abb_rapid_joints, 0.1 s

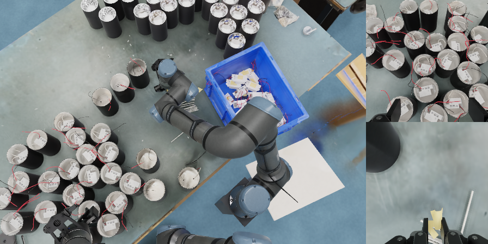R joints -85 -118 -99 -46 87 21, 657 -317 60, 12 -4 -99, -29 -96 1, 19. L joints -44 -53 -110 -86 71 41, 371 295 434, 47 2 -88, 2 -100 -2, 88. Camera 160 15 1482, 21 -19 -96, -66 -75 0
T_ROB_R: MoveAbsJ [-84.9,-118.4,-98.7,-46.0,87.1,21.4], vmax, fine, tool0;
T_ROB_R: g_MoveTo 18.8;
T_ROB_L: MoveAbsJ [-43.8,-53.1,-109.6,-85.9,71.2,41.4], vmax, fine, tool0;
T_ROB_L: g_MoveTo 87.6;

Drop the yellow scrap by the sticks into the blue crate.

T_ROB_R: MoveAbsJ [-84.7,-117.1,-98.4,-47.2,87.0,21.6], vmax, fine, tool0;
T_ROB_R: g_MoveTo 0.1;
